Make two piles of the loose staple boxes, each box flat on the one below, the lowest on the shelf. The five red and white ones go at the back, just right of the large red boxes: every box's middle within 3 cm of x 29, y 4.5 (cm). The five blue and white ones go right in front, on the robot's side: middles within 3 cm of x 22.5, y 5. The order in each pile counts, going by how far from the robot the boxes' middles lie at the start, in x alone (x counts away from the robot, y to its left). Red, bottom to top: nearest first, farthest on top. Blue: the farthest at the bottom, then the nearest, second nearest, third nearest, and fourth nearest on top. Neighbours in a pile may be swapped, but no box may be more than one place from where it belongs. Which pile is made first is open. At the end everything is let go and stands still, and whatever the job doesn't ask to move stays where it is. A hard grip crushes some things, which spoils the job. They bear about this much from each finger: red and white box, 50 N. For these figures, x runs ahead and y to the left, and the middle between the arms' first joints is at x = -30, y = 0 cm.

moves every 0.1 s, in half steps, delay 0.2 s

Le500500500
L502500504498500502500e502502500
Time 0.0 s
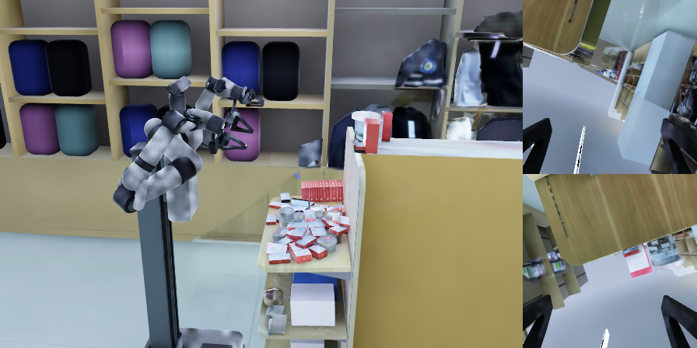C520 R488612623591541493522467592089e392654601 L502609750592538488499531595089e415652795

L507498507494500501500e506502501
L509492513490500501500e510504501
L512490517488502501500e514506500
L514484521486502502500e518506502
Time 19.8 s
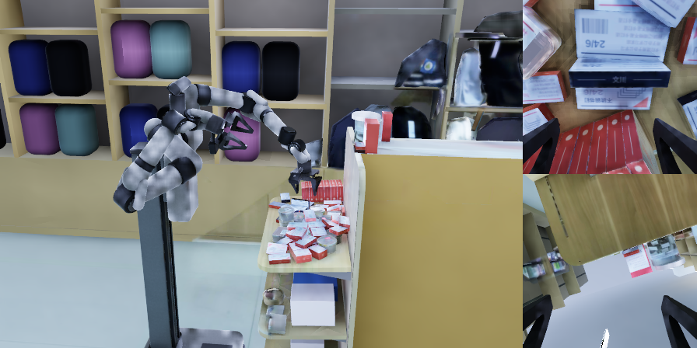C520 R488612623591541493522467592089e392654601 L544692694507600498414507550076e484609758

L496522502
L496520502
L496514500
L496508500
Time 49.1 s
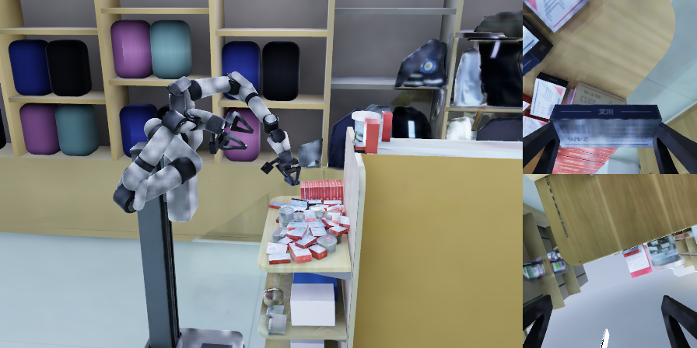C520 R488612623591541493522467592089e392654601 L532682709526596508459503591072e470591768

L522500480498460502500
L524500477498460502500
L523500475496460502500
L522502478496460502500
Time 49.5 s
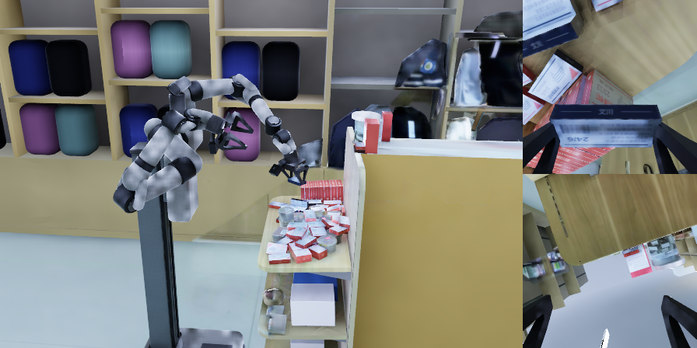C520 R488612623591541493522467592089e392654601 L537681705523596513434505575072e475593763

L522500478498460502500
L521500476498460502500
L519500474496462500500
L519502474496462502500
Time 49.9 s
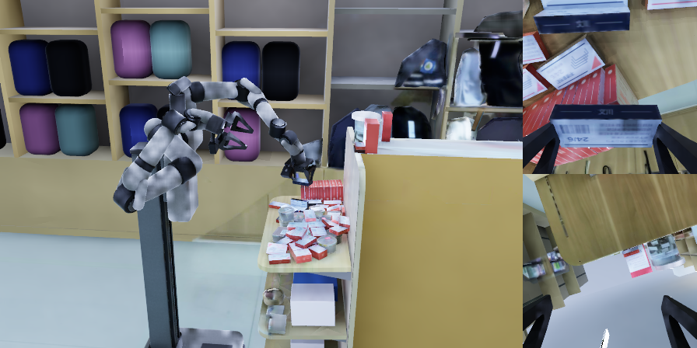C520 R488612623591541493522467592089e392654601 L542681702518597517415507553072e480597756

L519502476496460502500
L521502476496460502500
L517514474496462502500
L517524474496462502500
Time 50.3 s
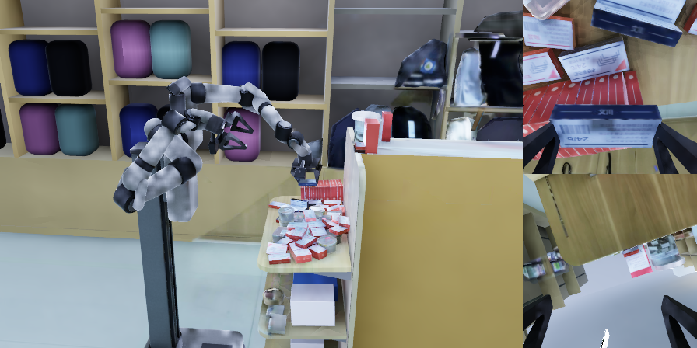C520 R488612623591541493522467592089e392654601 L548680698513597519404508527072e485601747

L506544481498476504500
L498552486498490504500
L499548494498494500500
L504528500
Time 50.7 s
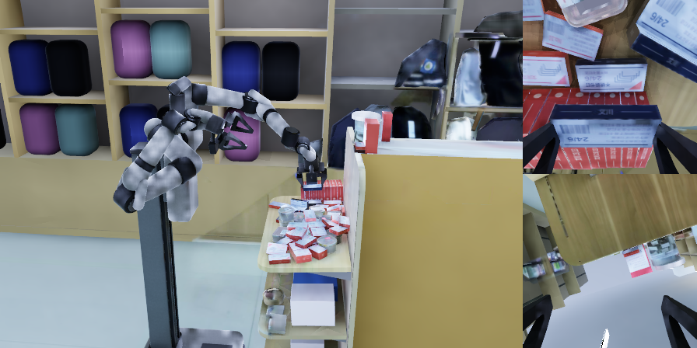C520 R488612623591541493522467592089e392654601 L549687694507598519401505509072e488607740

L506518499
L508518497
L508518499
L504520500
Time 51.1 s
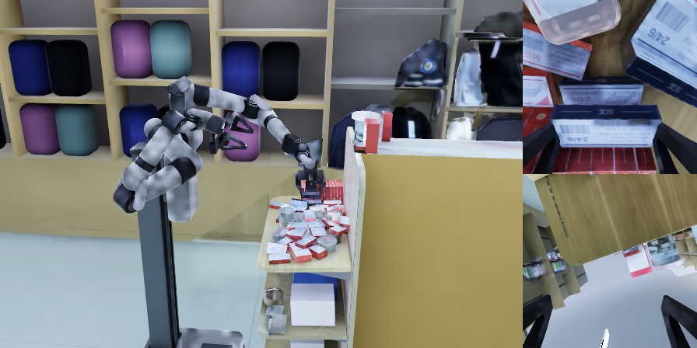C520 R488612623591541493522467592089e392654601 L549692695507598519400505507072e489611739

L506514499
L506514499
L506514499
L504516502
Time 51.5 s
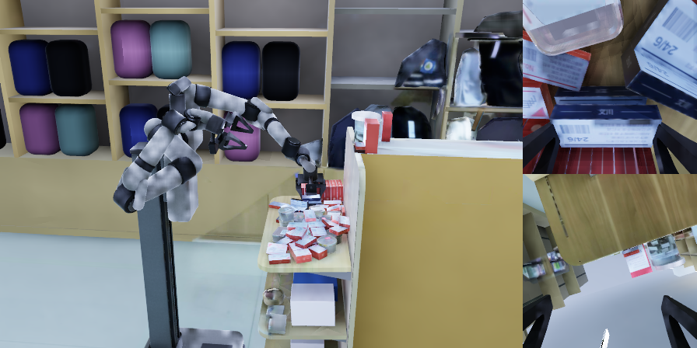C520 R488612623591541493522467592089e392654601 L549696694506598519400505507072e489613739

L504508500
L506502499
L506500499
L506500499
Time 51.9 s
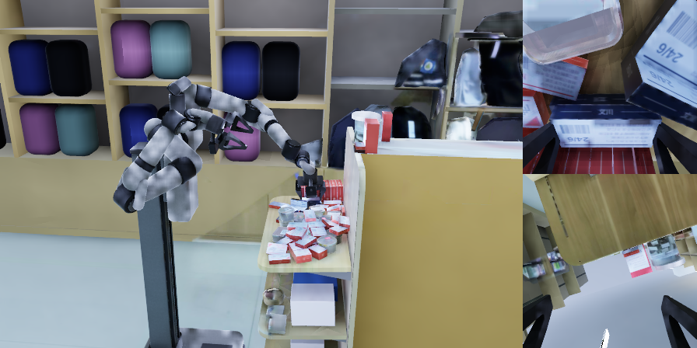C520 R488612623591541493522467592089e392654601 L549698694506598519400505507072e489615739

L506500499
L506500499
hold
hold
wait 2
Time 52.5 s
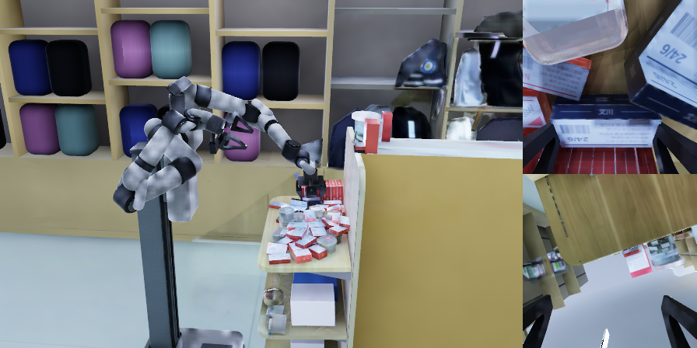C520 R488612623591541493522467592089e392654601 L550698694508598519400506507072e489615738

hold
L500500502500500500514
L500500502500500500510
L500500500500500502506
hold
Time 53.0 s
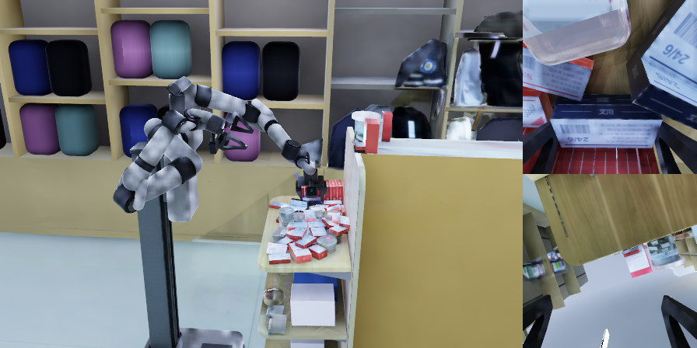C520 R488612623591541493522467592089e392654601 L550698694508598519401507507082e489615738

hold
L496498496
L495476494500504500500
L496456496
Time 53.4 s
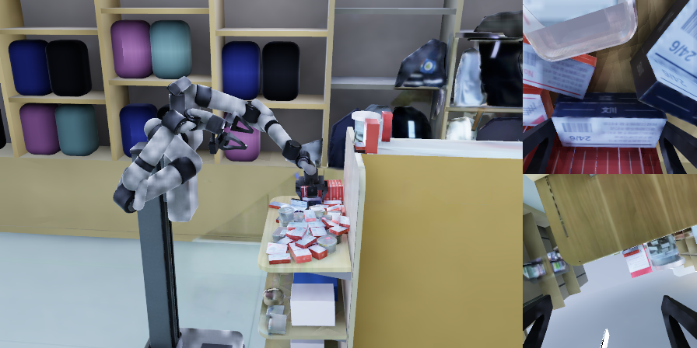C520 R488612623591541493522467592089e392654601 L550698695508598519400507507082e489614739

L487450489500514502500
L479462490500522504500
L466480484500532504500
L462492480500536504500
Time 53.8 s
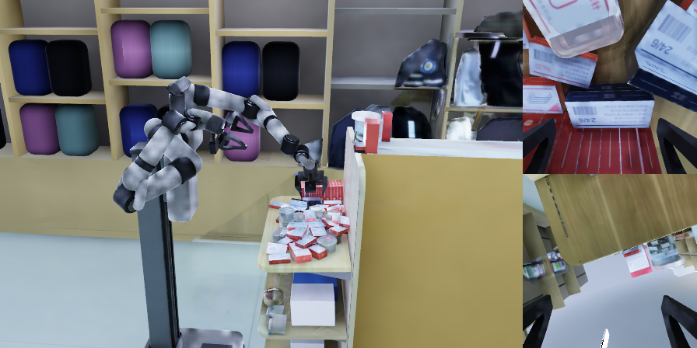C520 R488612623591541493522467592089e392654601 L549690691511598518402508517082e488610740

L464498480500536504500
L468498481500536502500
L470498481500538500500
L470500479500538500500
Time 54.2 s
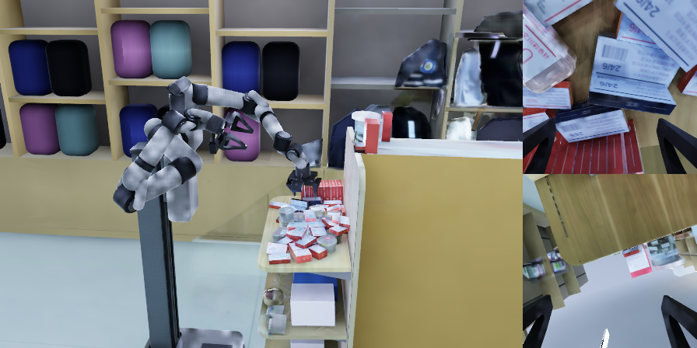C520 R488612623591541493522467592089e392654601 L541690686511598515409504542082e487606743

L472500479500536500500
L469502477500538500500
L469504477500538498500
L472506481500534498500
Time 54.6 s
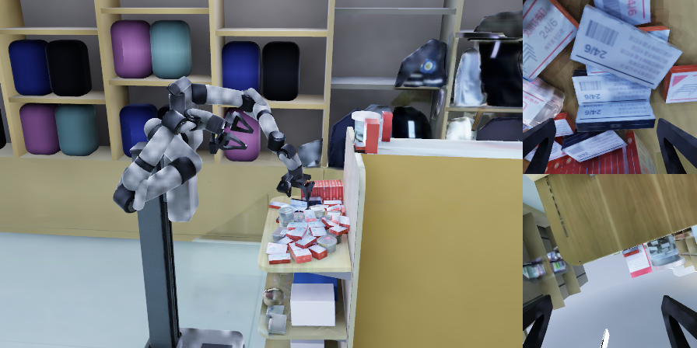C520 R488612623591541493522467592089e392654601 L534691681514598511424503565082e486604745

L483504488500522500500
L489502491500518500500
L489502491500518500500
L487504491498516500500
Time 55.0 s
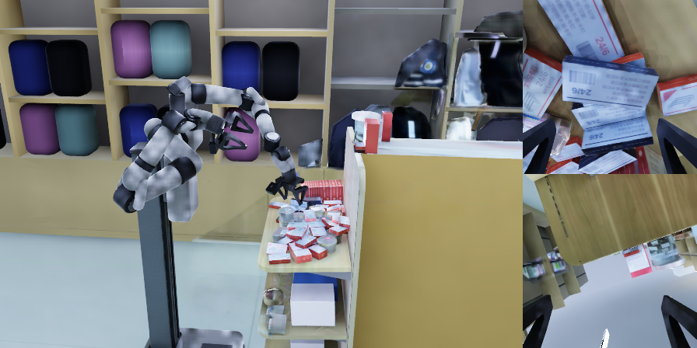C520 R488612623591541493522467592089e392654601 L529692677516598509438503578082e485603746

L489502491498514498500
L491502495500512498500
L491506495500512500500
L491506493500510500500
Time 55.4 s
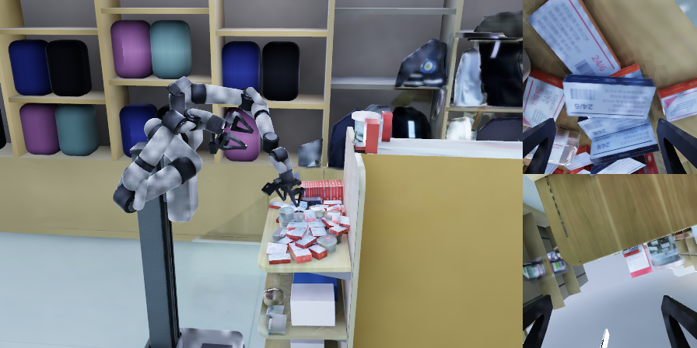C520 R488612623591541493522467592089e392654601 L527693675516598507446503584082e485603746

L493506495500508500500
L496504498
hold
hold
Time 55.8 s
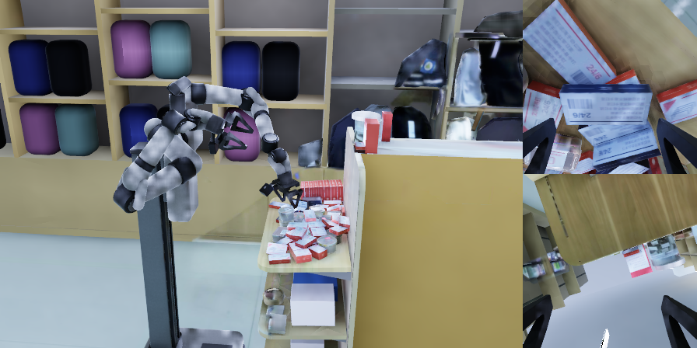C520 R488612623591541493522467592089e392654601 L526693675516598507450502587082e485603746

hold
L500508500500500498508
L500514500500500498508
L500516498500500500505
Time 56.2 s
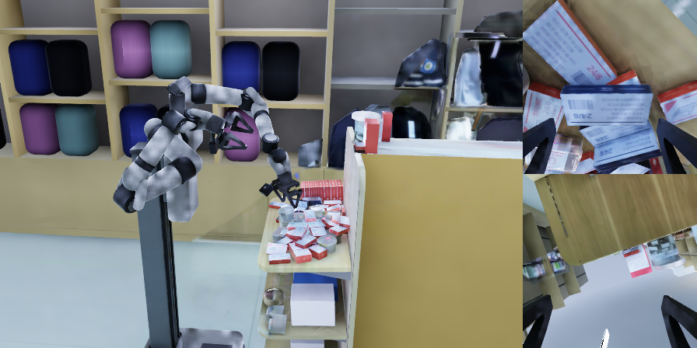C520 R488612623591541493522467592089e392654601 L526694675517598506450503587084e485603746

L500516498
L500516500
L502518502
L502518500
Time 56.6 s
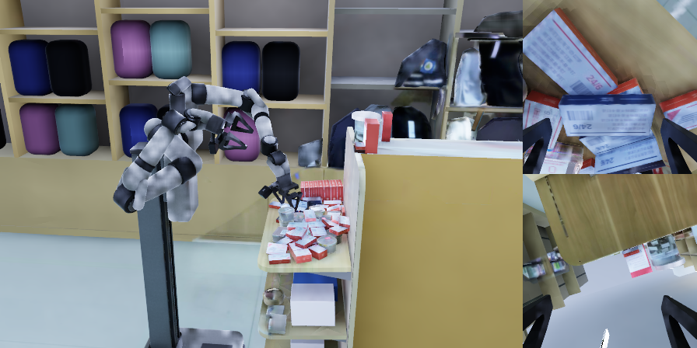C520 R488612623591541493522467592089e392654601 L525696674517598506451503587089e486605745

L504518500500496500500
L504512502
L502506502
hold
